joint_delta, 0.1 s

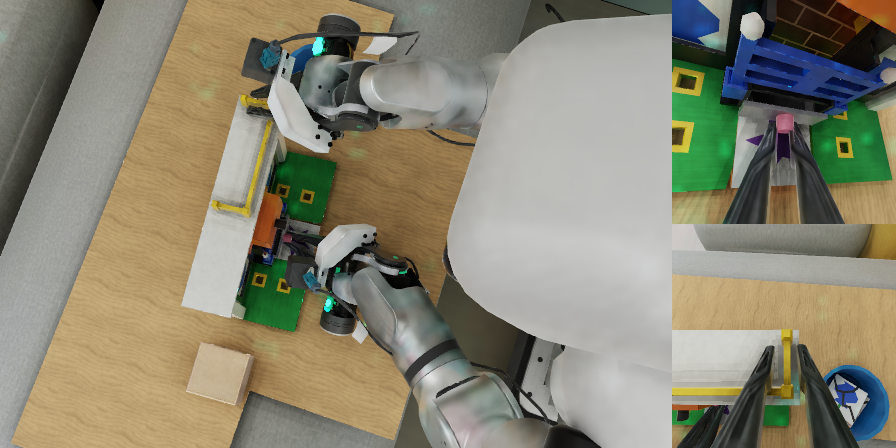R joints -40 -11 22 -8 11 -22 73, 369 -98 201, 75 9 -66, 11 -99 -1, 16. L joints -25 -3 -44 33 -55 29 -10, 301 5 36, 84 -16 -52, 10 -90 43, 10. Camera 202 130 955, 6 -17 -98, -94 -34 0

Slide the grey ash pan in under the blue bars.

R500500500500500500500501 L491497503515497493500490
